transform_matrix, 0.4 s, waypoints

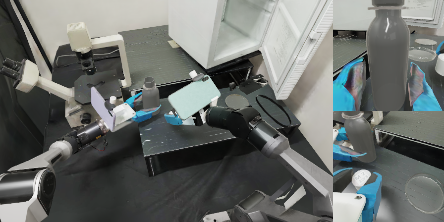R 342 -144 207, 76 27 -59, 34 -94 0, 39. L 435 -94 202, 30 -95 0, -95 -30 1, 54. Camera -115 31 776, 63 -20 -75, -31 -95 -1
right matrix: 0.558 0.335 0.759 0.342 0.196 -0.942 0.272 -0.144 0.806 -0.003 -0.592 0.207; gripper: 0.039
left matrix: 0.007 -0.953 0.304 0.435 0.003 -0.304 -0.953 -0.094 1.000 0.007 0.001 0.202; gripper: 0.054

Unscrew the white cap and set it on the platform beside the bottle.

right matrix: 0.540 0.322 0.778 0.341 0.182 -0.947 0.265 -0.145 0.822 -0.002 -0.570 0.176; gripper: 0.032
left matrix: 0.000 -0.952 0.306 0.435 0.001 -0.306 -0.952 -0.094 1.000 0.000 0.001 0.202; gripper: 0.046
